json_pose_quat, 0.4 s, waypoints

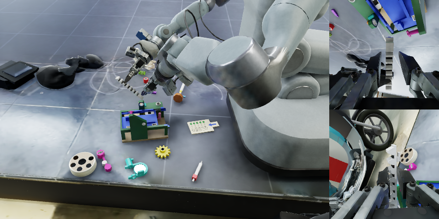R 514 -21 262, 54 77 -33, 36 -57 -74, 14. L 434 26 247, 45 -41 -79, 45 87 -19, 28. Camera 368 863 873, -1 -76 -65, -100 2 0
{"right": {"position": [0.514, -0.021, 0.262], "rotation": [0.462, -0.816, -0.025, -0.347], "gripper": 0.014}, "left": {"position": [0.434, 0.026, 0.247], "rotation": [0.278, 0.193, 0.927, -0.161], "gripper": 0.028}}

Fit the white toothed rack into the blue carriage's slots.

{"right": {"position": [0.514, -0.021, 0.261], "rotation": [0.462, -0.816, -0.026, -0.346], "gripper": 0.000}, "left": {"position": [0.450, 0.015, 0.223], "rotation": [0.287, 0.206, 0.920, -0.172]}}
